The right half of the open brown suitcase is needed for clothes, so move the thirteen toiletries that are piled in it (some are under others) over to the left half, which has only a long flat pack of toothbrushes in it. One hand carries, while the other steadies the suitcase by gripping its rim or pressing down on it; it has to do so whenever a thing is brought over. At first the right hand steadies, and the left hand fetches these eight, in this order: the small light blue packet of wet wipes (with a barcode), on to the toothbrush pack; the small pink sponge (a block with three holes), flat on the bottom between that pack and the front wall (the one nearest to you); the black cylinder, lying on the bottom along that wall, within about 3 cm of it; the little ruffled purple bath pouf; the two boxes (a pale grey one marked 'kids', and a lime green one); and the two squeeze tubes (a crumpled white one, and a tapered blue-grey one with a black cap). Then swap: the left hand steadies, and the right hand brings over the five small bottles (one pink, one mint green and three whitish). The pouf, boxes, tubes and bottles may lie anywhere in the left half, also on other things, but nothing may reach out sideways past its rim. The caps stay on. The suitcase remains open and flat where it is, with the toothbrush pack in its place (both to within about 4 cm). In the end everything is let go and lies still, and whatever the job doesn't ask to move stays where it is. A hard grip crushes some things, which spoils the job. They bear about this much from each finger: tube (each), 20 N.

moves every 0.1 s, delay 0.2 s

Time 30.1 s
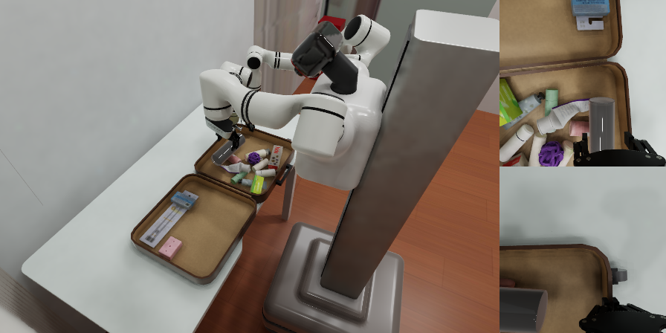C546 R507715516500600501548500588006e560634511 L482694470484596522420475554059e485600401

L506498511
L505498509
L504498508
L505499508
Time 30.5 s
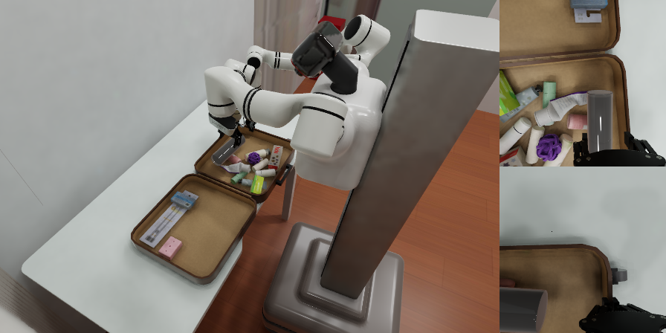C546 R507715516500600501548500588006e560634511 L483693473483596522420473554059e487600404

L505499507501501500500
L505499506
L503500504
L501500503
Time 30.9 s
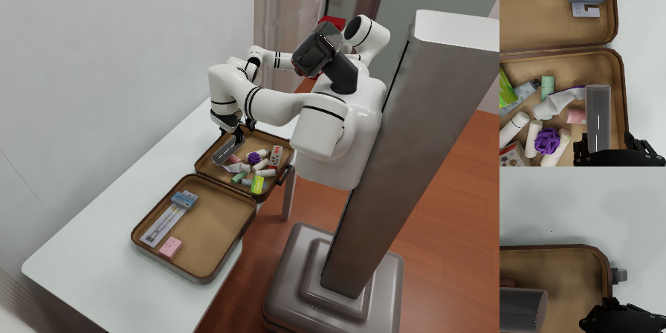C546 R507715516500600501548500588006e560634511 L484693476483596523420473554059e488600406

hold
hold
L502500501
hold
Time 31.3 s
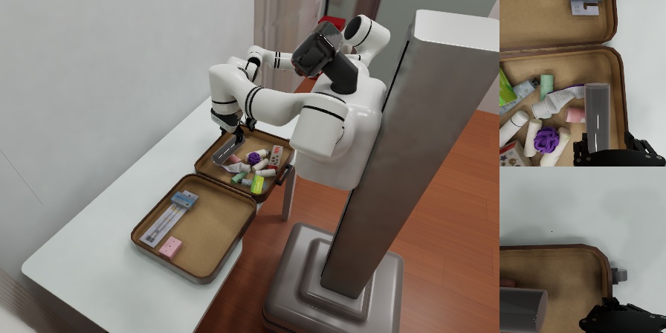C546 R507715516500600501548500588006e560634511 L485693476483596523421473554059e489601407

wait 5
L499510501
L499521502
L498528501
L498527502
L497525503
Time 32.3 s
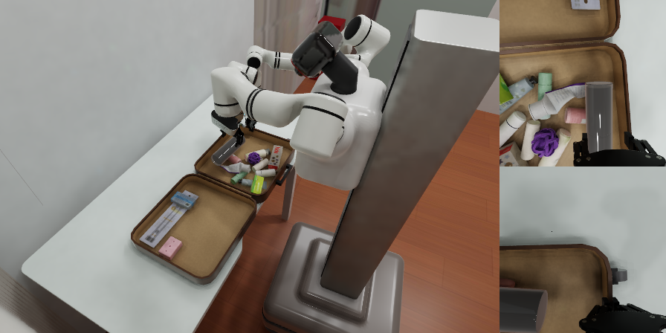C546 R507715516500600501548500588006e560634511 L485697478483596524421472555059e490603408

L497524503
L498518502
L500513500
L500507500500500500471
